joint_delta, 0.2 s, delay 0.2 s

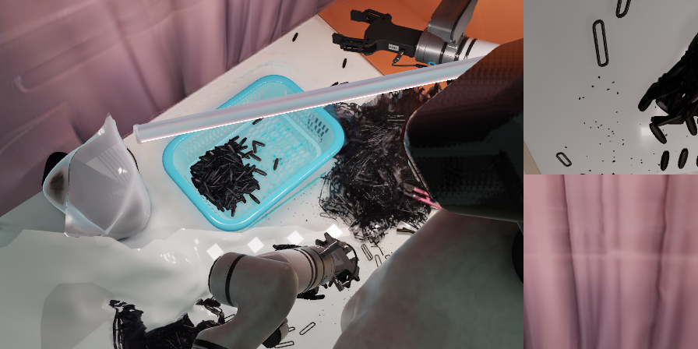R joints -12 120 -70 -74 -75 -47 80, 424 -317 147, 93 26 -26, 27 -96 -2, 62. L joints -13 -110 142 101 132 60 -313, 130 -42 35, -8 -58 -81, 99 -17 2, 13. Camera 68 206 789, 33 -28 -90, -66 -76 0

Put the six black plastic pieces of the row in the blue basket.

L493503523471491465502499
